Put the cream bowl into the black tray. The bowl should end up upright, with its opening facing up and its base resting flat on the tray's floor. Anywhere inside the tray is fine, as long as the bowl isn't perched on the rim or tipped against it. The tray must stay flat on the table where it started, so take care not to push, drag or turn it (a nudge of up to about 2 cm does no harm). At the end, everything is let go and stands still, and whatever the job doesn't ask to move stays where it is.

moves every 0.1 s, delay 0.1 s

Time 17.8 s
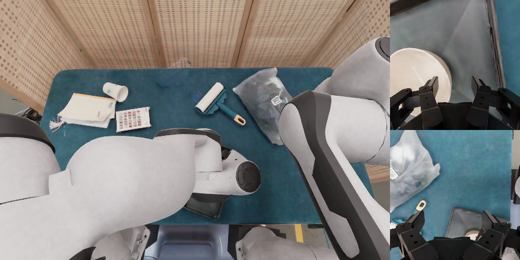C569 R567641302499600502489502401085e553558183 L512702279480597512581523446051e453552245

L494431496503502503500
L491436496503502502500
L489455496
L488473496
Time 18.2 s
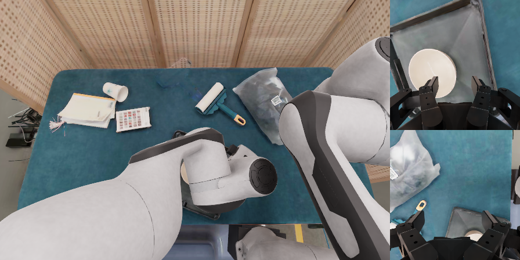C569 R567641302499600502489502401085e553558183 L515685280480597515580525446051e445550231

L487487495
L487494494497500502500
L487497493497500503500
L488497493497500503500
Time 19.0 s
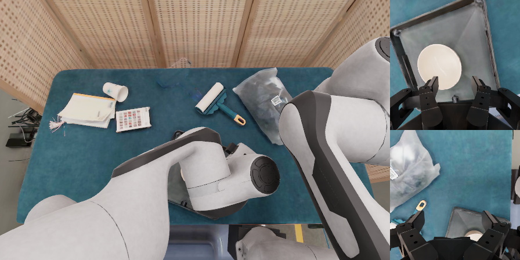C569 R567641302499600502489502401085e553558183 L512680279478597514580526445051e440550224

hold
hold
hold
hold
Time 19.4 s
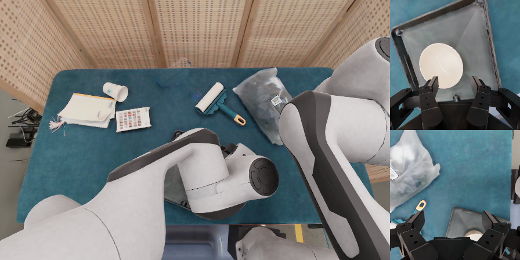C569 R567641302499600502489502401085e553558183 L511680278478596515579526445051e439550223

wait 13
L502499500
L502499500
L502499500
hold
hold
hold
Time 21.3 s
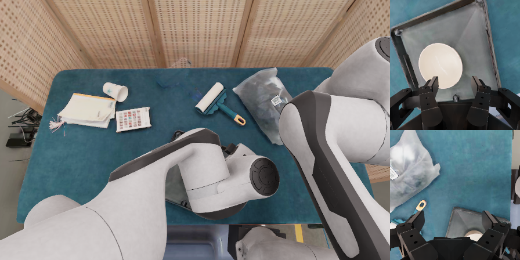C569 R567641302499600502489502401085e553558183 L512680278478596514579526445051e440550223

hold
hold
hold
hold
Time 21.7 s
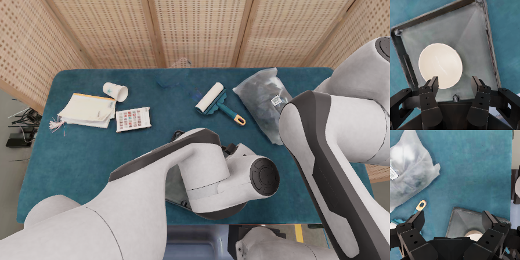C569 R567641302499600502489502401085e553558183 L512680278478596514579526445051e440550223

done
